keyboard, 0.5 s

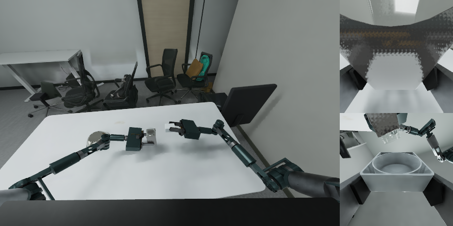R 9 543 435, -98 -22 -2, 9 -34 -94, 59. L -123 673 425, 96 26 10, 10 -1 -99, 59. Base. Camera 775, 0 70 71, 100 0 0

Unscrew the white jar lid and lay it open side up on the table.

R> a31 f45 w29 k55 e9 j1 x41 L> a130 r4 w16 q10 x41
